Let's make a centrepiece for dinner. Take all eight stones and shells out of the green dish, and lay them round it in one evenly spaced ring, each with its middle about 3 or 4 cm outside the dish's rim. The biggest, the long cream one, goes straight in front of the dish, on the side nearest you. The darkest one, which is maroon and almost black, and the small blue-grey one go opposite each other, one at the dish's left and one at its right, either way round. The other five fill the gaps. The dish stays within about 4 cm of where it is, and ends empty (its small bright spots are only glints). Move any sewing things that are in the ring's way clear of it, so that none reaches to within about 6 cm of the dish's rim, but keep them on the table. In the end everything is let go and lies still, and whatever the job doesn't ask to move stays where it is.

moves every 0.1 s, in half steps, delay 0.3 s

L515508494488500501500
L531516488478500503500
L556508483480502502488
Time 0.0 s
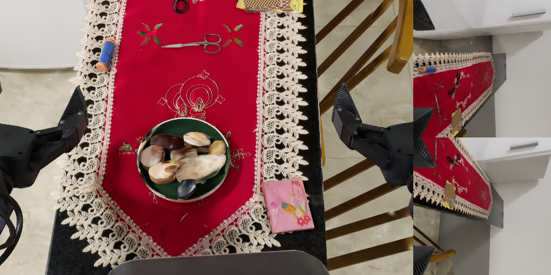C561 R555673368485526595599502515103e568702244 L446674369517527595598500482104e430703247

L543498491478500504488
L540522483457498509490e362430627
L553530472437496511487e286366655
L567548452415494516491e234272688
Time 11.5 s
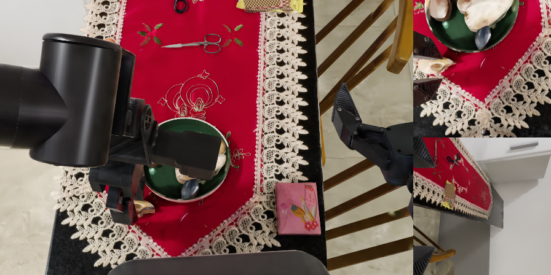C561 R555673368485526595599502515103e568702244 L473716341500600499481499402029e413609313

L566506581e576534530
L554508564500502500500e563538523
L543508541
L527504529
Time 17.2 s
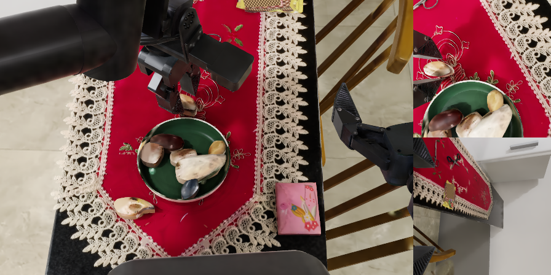C561 R555673368485526595599502515103e568702244 L490716388508599511445514417030e429624321

L497498422493548511508e477492493
L494502434493540509508e479502494
L500502446493530505505
L499504460494520503505
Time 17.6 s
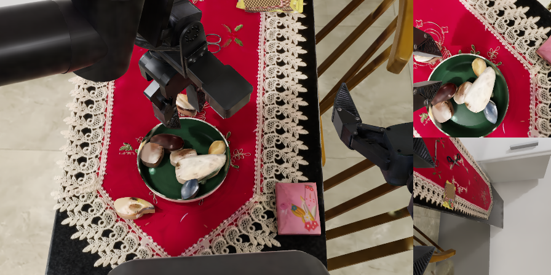C561 R555673368485526595599502515103e568702244 L491711374504600506423506437038e425618320

L499502474496514502500
L497500488498508500500
hold
hold
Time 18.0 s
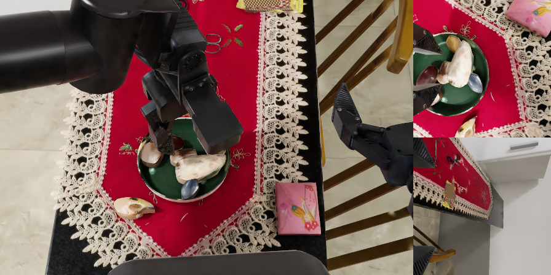C561 R555673368485526595599502515103e568702244 L491712364501600501411501454045e423618319

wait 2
L498514500500494500500
L498526500500490500500
L499538494498494502500
L501542494
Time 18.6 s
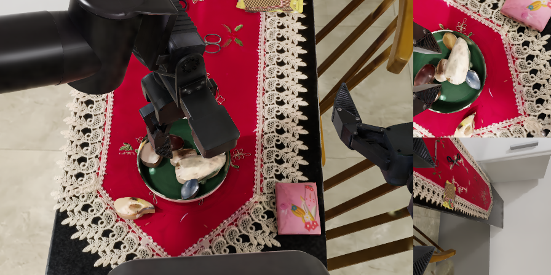C561 R555673368485526595599502515103e568702244 L491712363501600501411501455046e423619319

L502534496
L500524496
L502512498500500500460
L502506498500500500460
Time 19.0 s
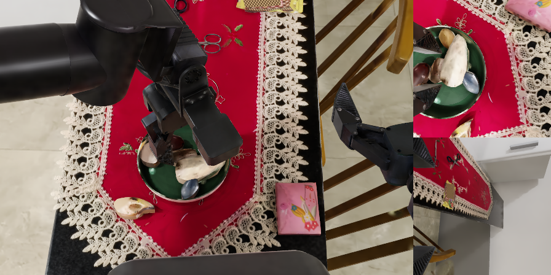C561 R555673368485526595599502515103e568702244 L491718363500600501412501452046e423621319

L502504498500500500463
L500504498500500500468
L500504498500500500468
L500504498498500500468
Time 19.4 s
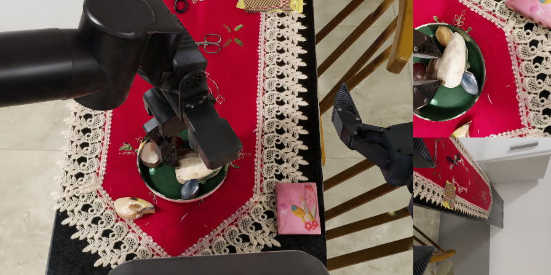C561 R555673368485526595599502515103e568702244 L490720363500600501412501452032e424622320

hold
L500504496
L502502496
L502502496
L502502496
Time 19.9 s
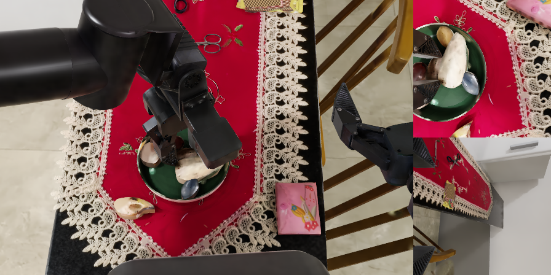C561 R555673368485526595599502515103e568702244 L490720364500600501412501452032e424622320

L502502496
L502502496
L502476496
L502450496
L524436481504482498490
L547438456504462498490
L564462430502458500490
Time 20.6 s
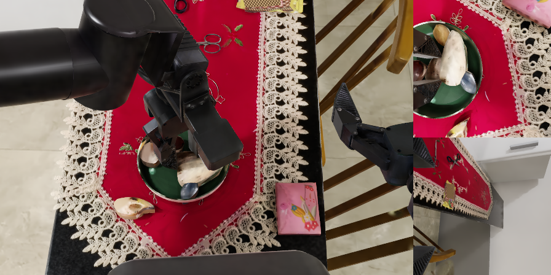C561 R555673368485526595599502515103e568702244 L490718362500600499412499452032e424621319

L572480427502456500490
L566504430502464500490e548522513
L557518439502470500490e546542515
L535544458498484498490
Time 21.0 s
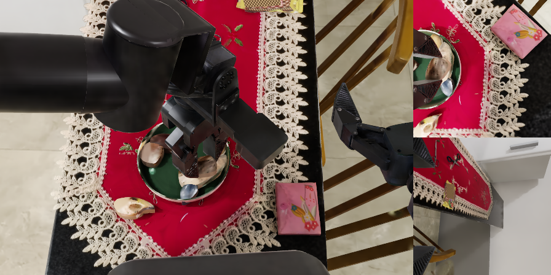C561 R555673368485526595599502515103e568702244 L499710352500600500430500428032e426617319

L520556480498496498490
L502548498
L500532500
L502514502500500498514
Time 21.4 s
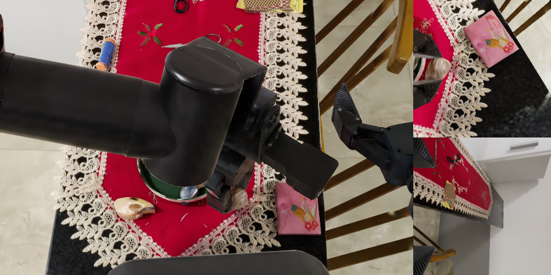C561 R555673368485526595599502515103e568702244 L508715343500600501444501417032e434623322

L502504502500500498512
L500500504500500500510
L501498506
L500496504
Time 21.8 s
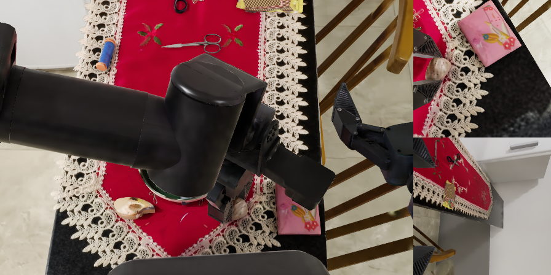C561 R555673368485526595599502515103e568702244 L508721342500600500445500417036e435627322

L500496502
L500498502
L500498502
hold
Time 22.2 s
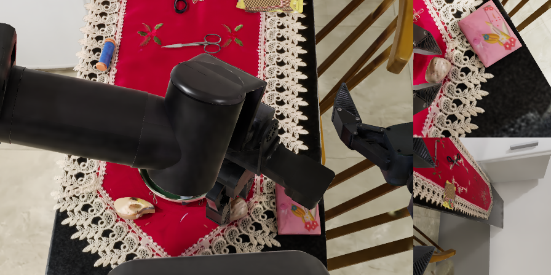C561 R555673368485526595599502515103e568702244 L508721342500600500445500417043e435626322

L500478502
L500460502
L485446524502492500500
L465444544502482500500
L447466568502472500500
L437490582502468500500
L436504574500470500494
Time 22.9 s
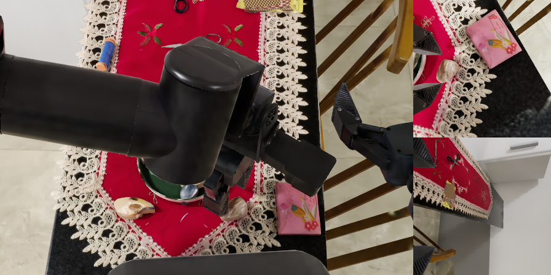C561 R555673368485526595599502515103e568702244 L506714344500600500447500415043e433623321

L441506565498472500494e473520495
L453508550498478500494e482520498
L462508541498482498500
L475506527498488498500
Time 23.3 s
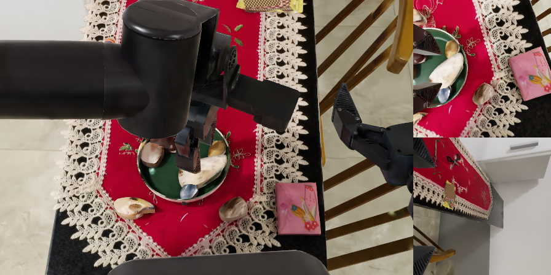C561 R555673368485526595599502515103e568702244 L495710360500600501465501406041e427622320

L480504520500490500500
L491504507
L496502500
hold
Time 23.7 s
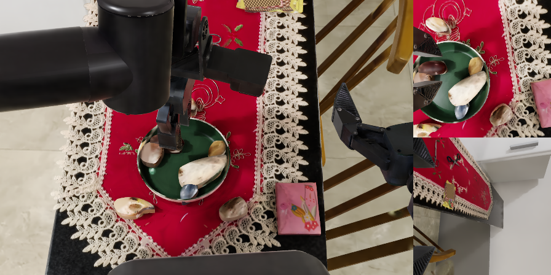C561 R555673368485526595599502515103e568702244 L488711368500600501476501403037e425624320

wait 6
L500516500500502500500
L502530502500506500500
L500538500
L500538500
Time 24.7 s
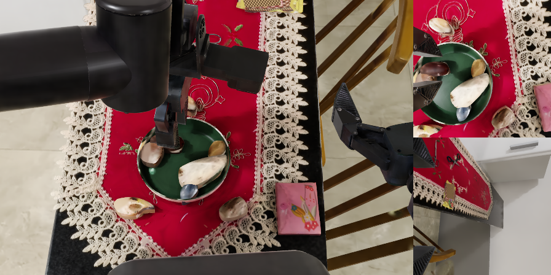C561 R555673368485526595599502515103e568702244 L487712368500600501477501403037e425625320

L502530498
L502524498
L502512500500502500464
L500504500500500500464
